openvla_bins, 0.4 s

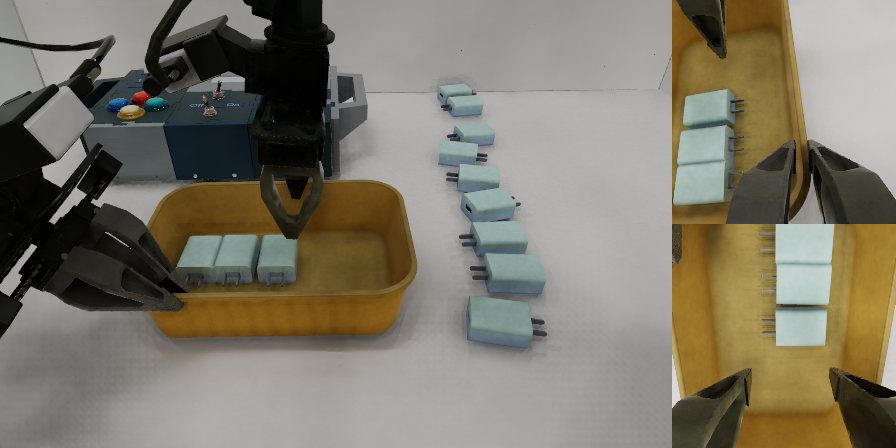R -35 -18 400, -8 79 61, -1 -61 79, 55. L -127 56 349, 74 53 42, -10 70 -71, 7. Camera 310, -2 -80 -60

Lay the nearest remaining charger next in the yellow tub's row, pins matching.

151 128 115 125 172 159 255 128 128 128 128 128 128 0
